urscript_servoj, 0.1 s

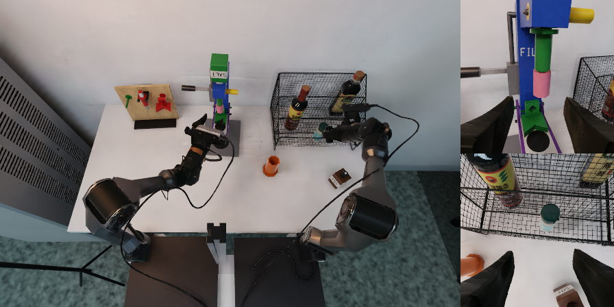R joints -24 85 -66 19 50 -40, 355 -384 221, 50 6 -86, 12 -99 0, 64. L joints -44 94 -43 -31 -50 17, 383 45 256, 94 -34 -5, -34 -94 0, 52. Camera -110 0 965, 46 -2 -89, 0 -100 2
servoj([-0.4227, 1.4807, -1.1557, 0.3376, 0.8669, -0.6933]) # right
rq_move(91) # right
servoj([-0.7724, 1.6482, -0.7421, -0.5365, -0.8657, 0.2940]) # left
rq_move(121) # left

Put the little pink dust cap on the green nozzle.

rq_move(89) # right
servoj([-0.7771, 1.5630, -0.6603, -0.5424, -0.9012, 0.2893]) # left
